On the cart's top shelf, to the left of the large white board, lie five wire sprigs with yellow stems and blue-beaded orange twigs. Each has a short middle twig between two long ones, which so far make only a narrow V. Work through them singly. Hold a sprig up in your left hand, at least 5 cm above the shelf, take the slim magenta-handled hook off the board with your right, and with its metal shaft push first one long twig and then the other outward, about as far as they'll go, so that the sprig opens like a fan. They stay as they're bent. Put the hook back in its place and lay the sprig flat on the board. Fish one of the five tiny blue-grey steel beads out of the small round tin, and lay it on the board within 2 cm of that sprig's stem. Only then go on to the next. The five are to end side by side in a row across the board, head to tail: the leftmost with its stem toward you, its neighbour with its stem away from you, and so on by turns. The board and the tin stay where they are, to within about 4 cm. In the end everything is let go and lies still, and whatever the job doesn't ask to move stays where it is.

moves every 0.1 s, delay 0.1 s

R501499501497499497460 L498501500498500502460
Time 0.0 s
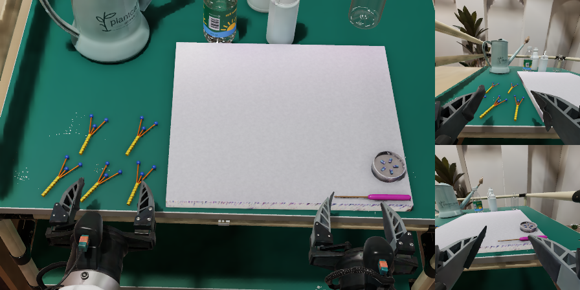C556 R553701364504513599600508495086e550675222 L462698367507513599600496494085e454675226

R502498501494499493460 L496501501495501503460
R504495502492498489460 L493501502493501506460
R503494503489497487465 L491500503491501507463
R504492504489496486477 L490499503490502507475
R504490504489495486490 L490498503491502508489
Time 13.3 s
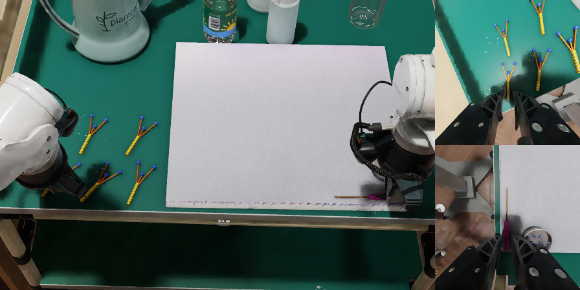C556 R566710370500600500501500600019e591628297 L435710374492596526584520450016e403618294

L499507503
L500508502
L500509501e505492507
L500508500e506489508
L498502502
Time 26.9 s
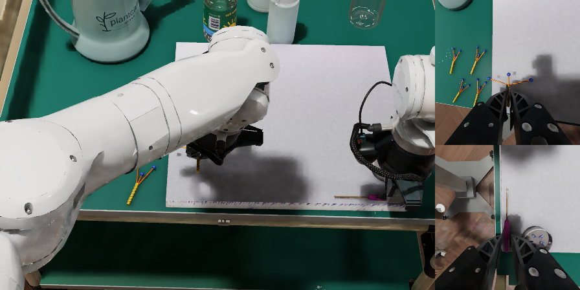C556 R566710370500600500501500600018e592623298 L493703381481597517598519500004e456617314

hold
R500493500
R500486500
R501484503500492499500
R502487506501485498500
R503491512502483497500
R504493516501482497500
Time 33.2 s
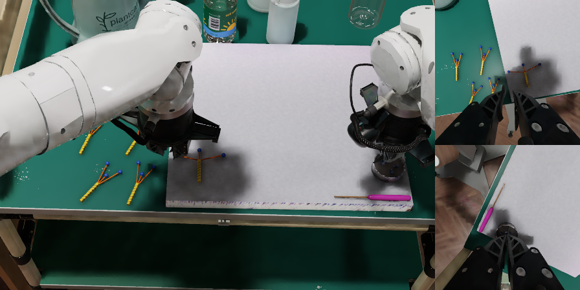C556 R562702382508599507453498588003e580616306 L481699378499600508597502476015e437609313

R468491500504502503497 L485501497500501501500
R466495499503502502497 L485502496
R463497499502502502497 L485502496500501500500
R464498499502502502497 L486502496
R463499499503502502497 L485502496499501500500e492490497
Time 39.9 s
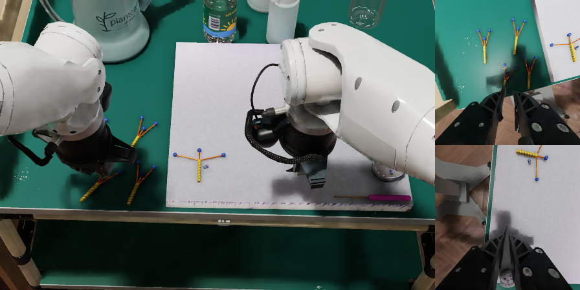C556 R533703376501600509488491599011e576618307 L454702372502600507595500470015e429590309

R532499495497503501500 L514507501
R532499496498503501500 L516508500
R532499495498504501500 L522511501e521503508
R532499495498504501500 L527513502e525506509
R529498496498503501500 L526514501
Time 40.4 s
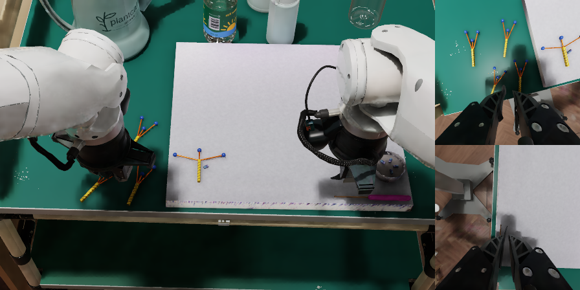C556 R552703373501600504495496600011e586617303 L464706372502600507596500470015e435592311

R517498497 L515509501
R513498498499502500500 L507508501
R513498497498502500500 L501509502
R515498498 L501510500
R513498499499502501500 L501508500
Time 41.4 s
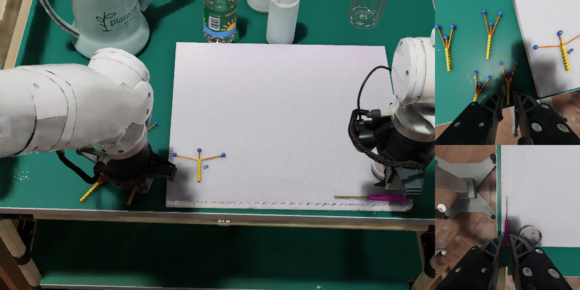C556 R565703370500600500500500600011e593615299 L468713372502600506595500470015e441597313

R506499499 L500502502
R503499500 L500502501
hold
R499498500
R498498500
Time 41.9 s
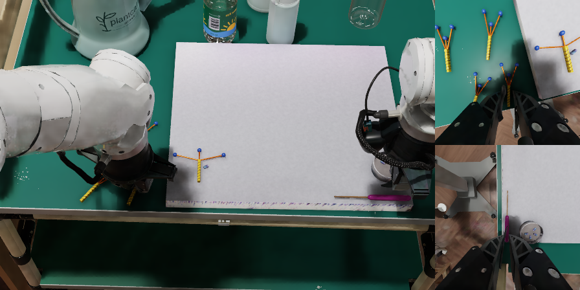C556 R567703370500600500501500600011e594614299 L468714372502600507596500470015e442597314

R498499500
hold
hold
hold
hold
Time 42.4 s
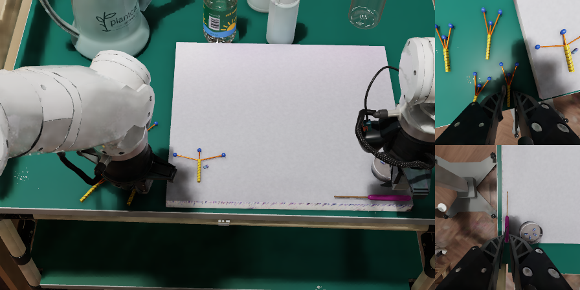C556 R566703370500600500500500600011e594614299 L468714372502600507595500470015e442597314

R500503500500501500507 L500500500500500500484
R500506500500501500507 L500500500500500500484
R500509500500501500505 L500500500500500500494
R500509500
R500509500 L500494500
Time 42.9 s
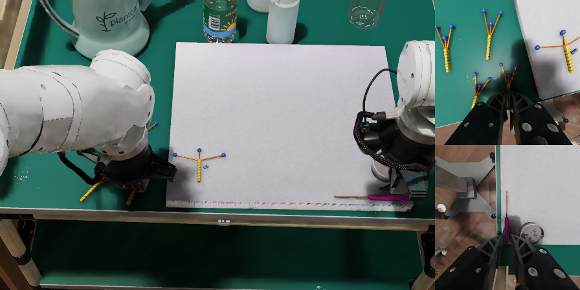C556 R566704370500600500501500600018e593615299 L468714372502600507595500470004e442597313

R500510499 L500487500
R500510499 L501478501505500497496
R500508499 L503475501510501495496
R500506500 L502479499509501495496
R500505500 L504483498506501496496
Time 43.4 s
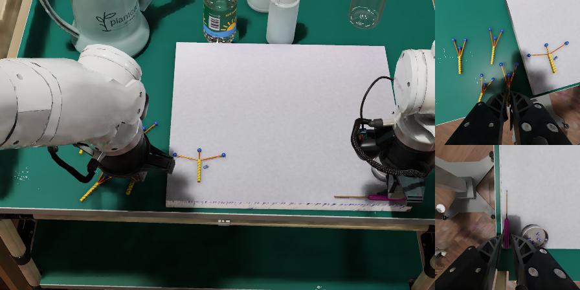C556 R566708370500600500502500600018e592617299 L468706373507599516595498469003e437589311

R500505499 L503486499505500497496
R500504499 L503487500504500498496
R501504499 L502490499503500498496
R501504500 L502491500503500498496
R500504500e498497502 L502492500503500499496
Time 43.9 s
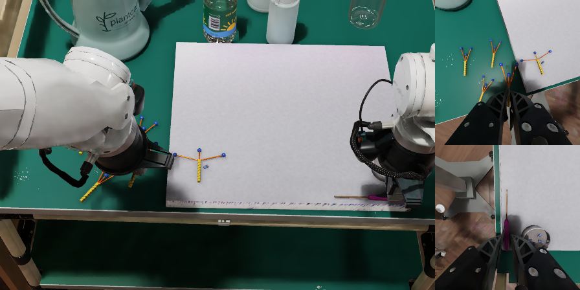C556 R566709370500600500502500600018e592618300 L470700373512597523595496469003e432584308

R500503499e498497502 L502492500503501499496
R502501501 L502492500503501498496
L502494500
L501497499
hold
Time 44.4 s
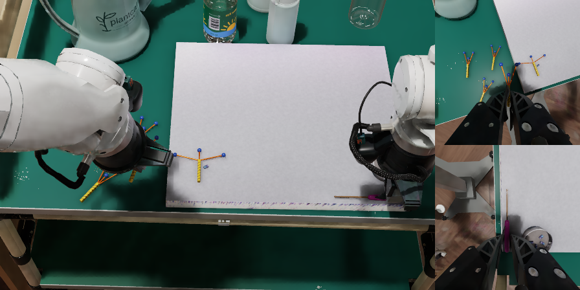C556 R566710369500600500502500600018e591617300 L470697373514595527595495468004e430581307

hold
hold
hold
R501501500500500500482 L505498502500502498496
R500501500500500500482 L509497504500505497496
R500501499499500500493 L514496506499508495496
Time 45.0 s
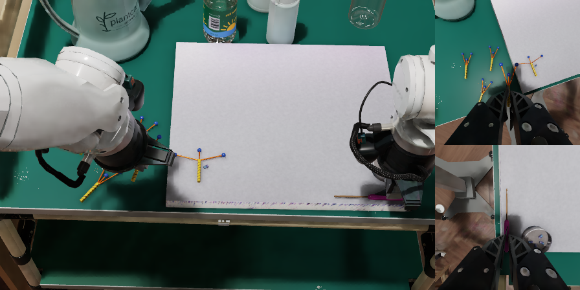C556 R566710370500600500502500600008e591617300 L472696373516595527594494466004e430581307

R500500499499500500493 L517496506499510494496
R500493499500500500493 L520495508500511494496
R500486499 L521495508500511494496
R496482504505502506493 L522495508500511493496
R491482508509503512493 L521495508500511493496
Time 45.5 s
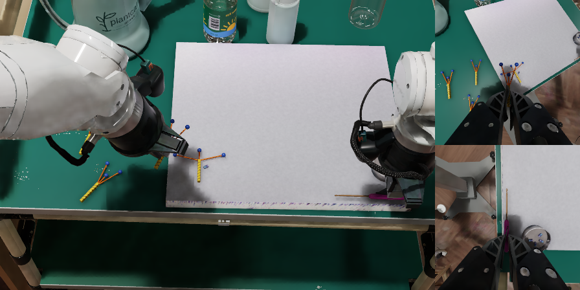C556 R565707370497600503502498600008e593616299 L483692377533592521583482447004e432584308

R483483513510503514493 L520496508500510493496
R473485516510503514493 L521496509501510493496
R468487518510503514493 L519496507501509494496
R469489518509503513493 L517496506502509494496
R476492513506502509493 L512498505501507495496e501511503
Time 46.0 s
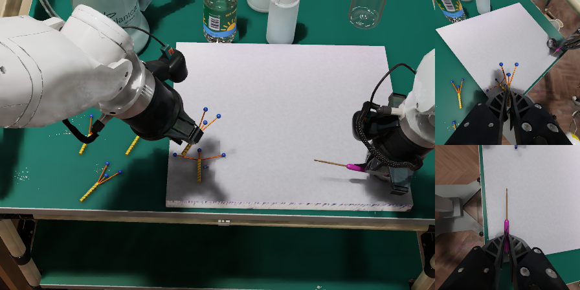C556 R555700378477595520510482598008e599617294 L492689380546587516571474435004e435588310

R476492514506502509493 L511499504501506495496e500512503
R470491517507502511493 L513497504502507494496
R475493513506501510493 L509498504502506495496
R477494513506501510493 L509498503501506495496
R478493514507502511493 L510498502502507495496
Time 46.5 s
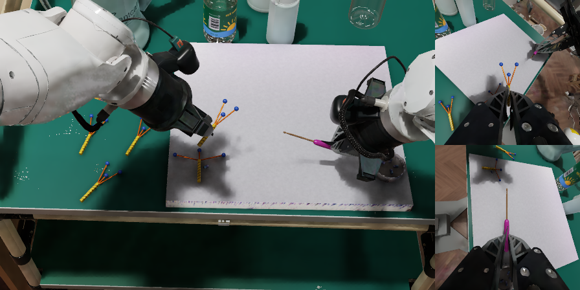C556 R543697385463587532517472595008e599621294 L497687382556582512560470426004e436593312

R481495511505502509493 L508499502502506496496
R485495507506502511493 L507499501502507494496
R486494507508502514493 L506498501503508493496
R494498503505502509493 L503500501502504496496
R490491500504502507493 L509493500502505495496
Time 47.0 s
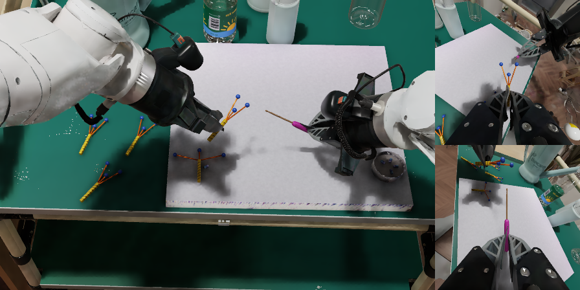C556 R535694390449574544526464590008e599626291 L501686383565575508547468418004e437597313

R483479500505501509493 L516485500503507493496
R488485499503500506493 L511490500502505496496
R497495500e501506497 L504498499
Re500505498
L500502499
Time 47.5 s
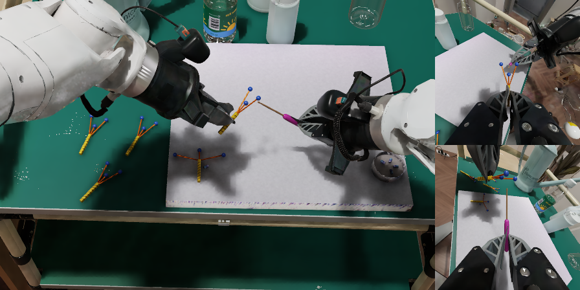C556 R531690390444567549530462587008e601628289 L505681383571571505539467414004e438598313

R499498501 L500502499
R499498501
R500498501
R500498501
hold
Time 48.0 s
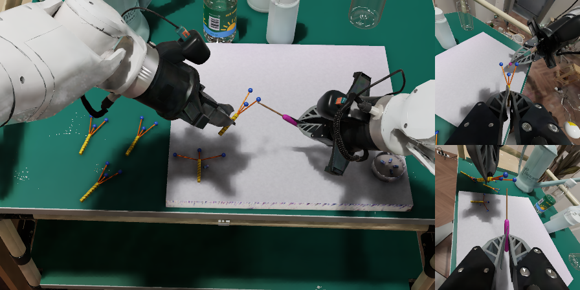C556 R530690390444567548530462587008e601629289 L505682383571571505539467414004e438598313

hold
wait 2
R497497500
R494494499
R486490499
R481487500
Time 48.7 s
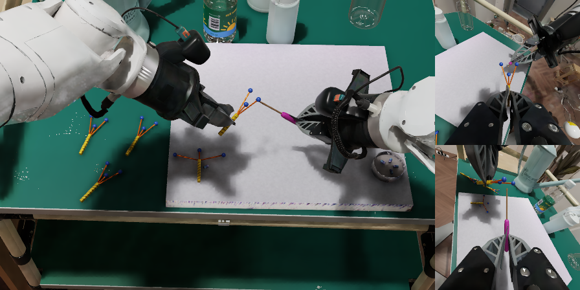C556 R529688390444567548531462587008e600628289 L505682383571571505539467414004e438598313

R480492504
R484498508
R488506508
R490509507
R491511503
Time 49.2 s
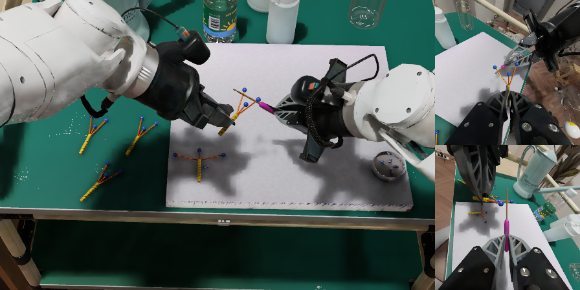C556 R520687394443566549530462587008e596629293 L505682383570571505539467414004e438598313

R491512500
R493511497
R494509496
R497507497
R498505497
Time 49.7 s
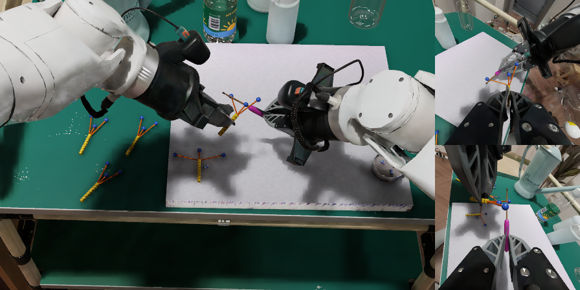C556 R517689394443566549531462587008e594630294 L505682383570571505539467414004e438599313

R507497499
R514490500
R519485496
R517483490
R511490483
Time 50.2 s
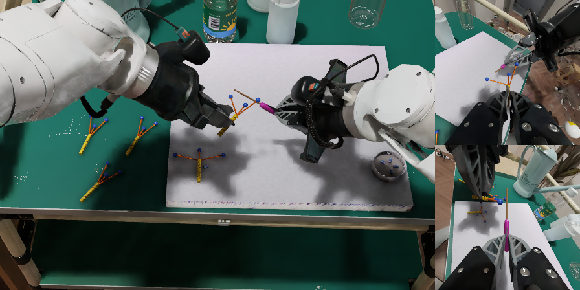C556 R524685392444567549530462587008e598628292 L505682383570571505539467414004e438599313

R505494479
R500500478
R498503480
R495506482e507508489
R494507484e505509491
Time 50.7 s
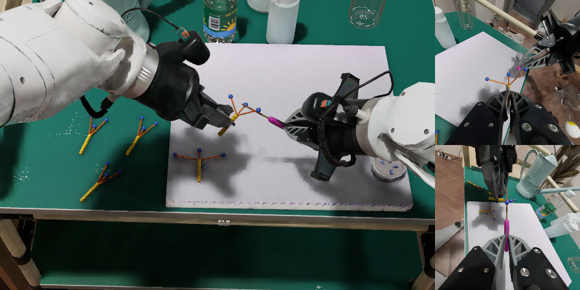C556 R524684384444567549530462587008e604627286 L505682383570571505539467414004e438599313

R495506490
R499503496
R504503501
R509503505
R518510506
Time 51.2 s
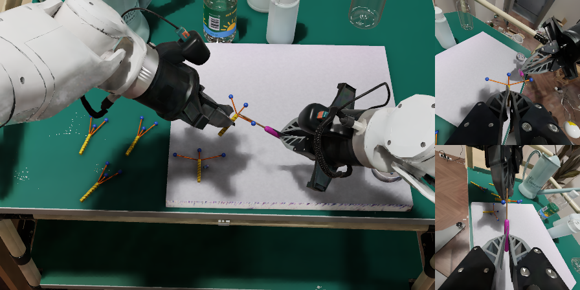C556 R523685381443567548530462587008e605629284 L505682383570571505539467414004e438598313

R522515506
R528518498496500494493 L501501501503502502496
R531517491493499488493 L501503501506505504496
R532511492492498485493 L501506500509509506496
R533511491492497485493 L501508500511512508496
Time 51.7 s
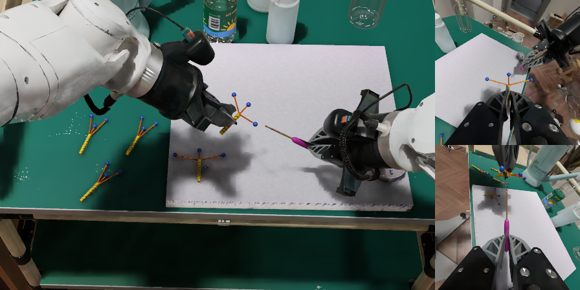C556 R535692380450575543525466590008e606627284 L506682383569573506535474410004e439598313

R534510491492497486493 L502508500512513508496
R535511490491498486493 L502508501512513508496
R536511492491498486493 L500509501511513509496
R533511491491497486493 L501509501511514509496
R530510492491497486493 L501508501511514508496
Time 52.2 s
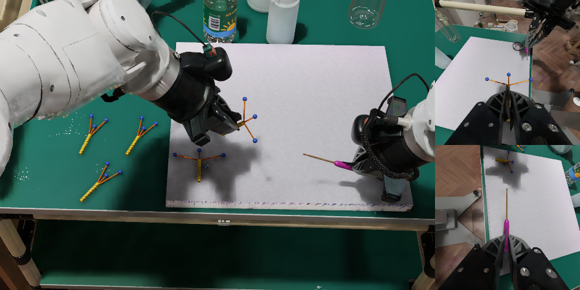C556 R552697374469591526513477597008e605621287 L507686384560580507514498401004e444596314

R528510492491497486493 L500508501510514508496
R524510494491497486493 L500508501510514509496
R522510494491497486493 L501508502510514509496
R515508496490497486493e478499518 L501507502510514509496
R511508498490497487493 L500508502509515509496
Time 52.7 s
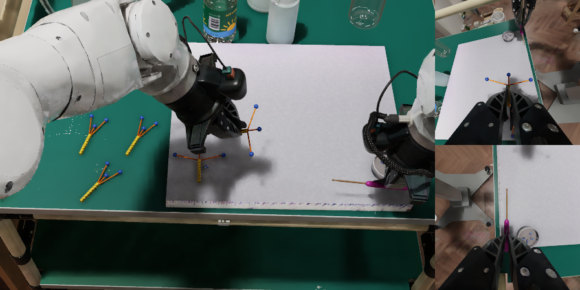C556 R565702370494600505502495600008e599618294 L508690385550586509484520403004e451595314

R503510500495498493493 L500506501506511507496e506502501
R503511500 L500505500504507505496e501503500
R503512499 L501504499502504502496
R501512498 L500503500502503502496
R501511499 L499504500502503502496
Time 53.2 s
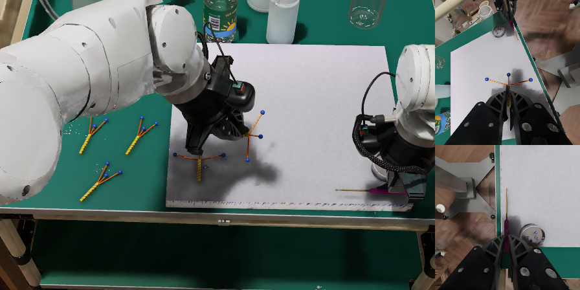C556 R566706370500600501501499600008e593619298 L509691385544589510470525408004e453595314

R501510499 L499503499502504502496
R501510498e497499502 L498503500502504503496
R501509498e497498502 L498503500501503502496
R503504500 L499502500
L497502500
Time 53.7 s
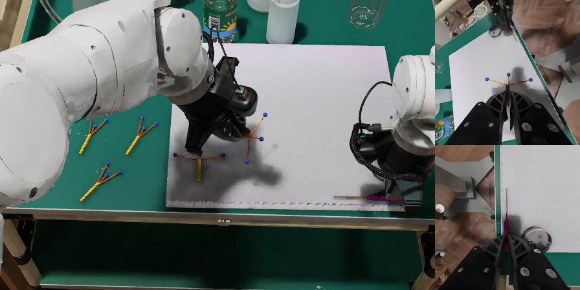C556 R566710369500600500501500600008e592619299 L509692385543590511464528411004e455595314

L498503499
L498503499
L498503499
L498502500
hold
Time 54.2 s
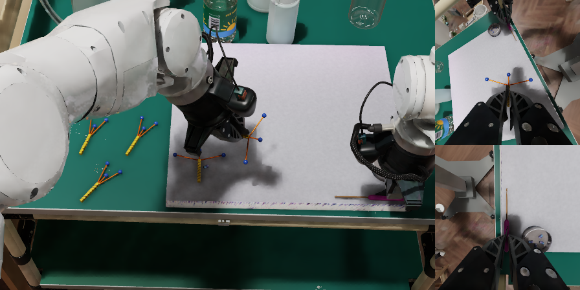C556 R566710370500600500501500600008e592619299 L509692385542590510464527411004e455596314

hold
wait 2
R500500500500500500514 L500501500502503502496
R500500500500500500511 L500502500503505503496
R500493500500500500508 L501502500504509505496
R500486500 L500502501505511507496
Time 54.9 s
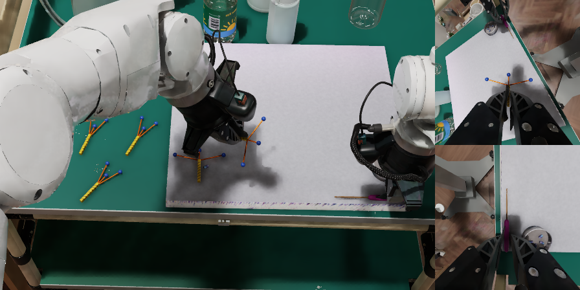C556 R566709370500600500500500600018e592619299 L508694385539591510456528415004e456596314

R501487500500493500500 L501503501506512507496
R501492501501485500500 L501503501506512506496
R502496501502482499500 L500504501505512507496
R502496502502482499500 L500504501505512507496
R502496503502482499500 L501504501504512507496
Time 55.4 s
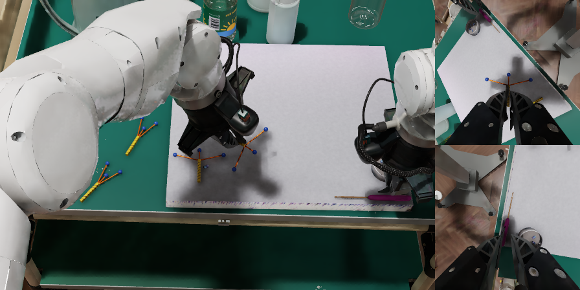C556 R566705370500600502476498597018e593616299 L508696385530595512435530430004e461596314

R503496504503482499500 L500505500504512507496
R504497505503482499500 L500505500504512507496
R504498505502482499500 L500505500504512507496
R503498506502482498500 L501505500504512506496
R503497507502482498500 L501505500503513506496
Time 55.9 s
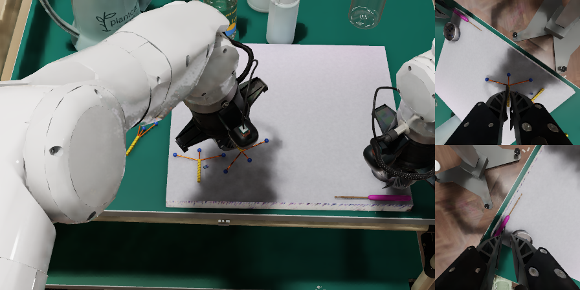C556 R567704372500600506448495585018e594615299 L508698385522597513420526446004e466597313

R502497507502482498500 L500505500502513507496
R504498508502482498500 L501505501503512507496
R503498507502482498500 L501505500503512507496e504506500
R504498508503482498500 L500504500502513507496e503507500
R503498508503482497500 L503503499501512505496
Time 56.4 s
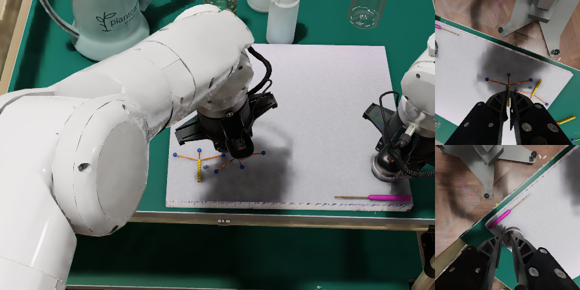C556 R568703376500599511420494559018e593613300 L507701385511598514406515470004e471599312

R504498507502482497500 L502503500502512506496
R502498508502482497500 L501503500502513507496
R504498508502483497500 L501502500501513507496
R503498507502482497500 L501502501501513507496
R504498507502482497500 L501502501501513507496
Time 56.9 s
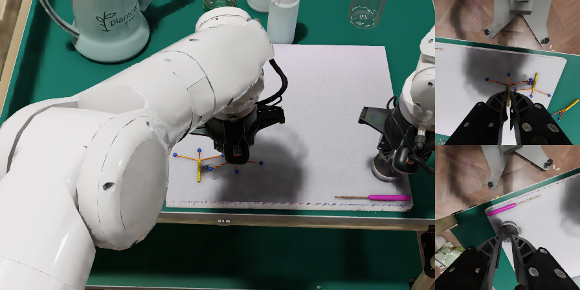C556 R569702380501599514405496532018e592612300 L507702385504599515401505491004e474602312

R502498505502487498500 L501508500501507504496e499513501
R502499504501492498500 L501512500e495515502
R502499502500494499500 L503514498
R501499502500496499500 L502510500
R501499502501497499500 L501508500
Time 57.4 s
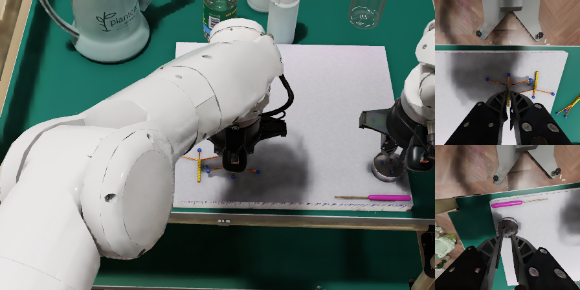C556 R570701382501599516401499513018e591611301 L507707385500599516400500500004e475608311

R501499502501497499500e498492501 L501508500
R501500501501497499500e498491502 L501508500
R503499502501496498500 L501508500
R502500501500497499500 L501507499
L501505498
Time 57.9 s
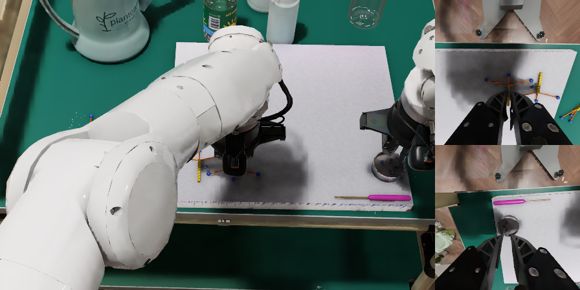C556 R570701382501599517400500508018e591609301 L507709386500599517400500500004e475611311

L501503498e496505501
L501503497e496505501
L501503497
L501503497
hold
